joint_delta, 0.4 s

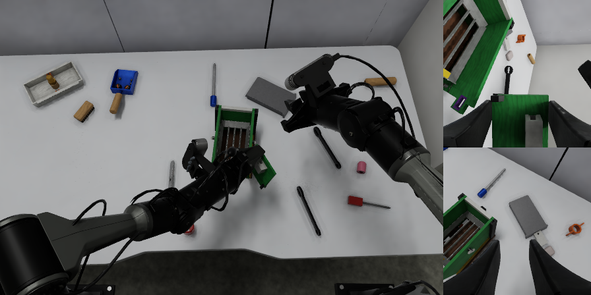R joints 21 86 -64 1 29 -15, 386 -149 225, 62 32 -71, 53 -84 9, 29. L joints -53 100 -45 -14 -26 -72, 285 -56 153, 62 -68 -39, 22 -33 92, 61. Camera 9 2 853, 40 0 -92, -1 -100 -1

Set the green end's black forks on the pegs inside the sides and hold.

R555535436608610430499 L510489554380370570458
